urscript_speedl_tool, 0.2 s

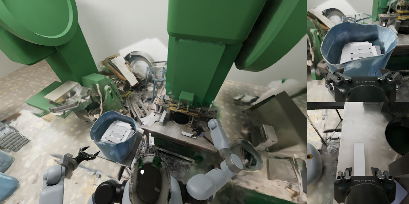R 387 1192 618, -44 88 17, 34 -1 94, 56. L -483 956 373, 29 60 75, 93 2 -38, 102. Camera 1238, -1 74 67, 100 2 0

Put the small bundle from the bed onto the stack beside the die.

speedl(in_tool([-0.004, -0.011, 0.063, 0.00, 0.00, 0.00]), a=5) # right
rq_move(115) # right
speedl(in_tool([0.000, 0.000, 0.000, 0.00, 0.00, 0.00]), a=5) # left
rq_move(0) # left
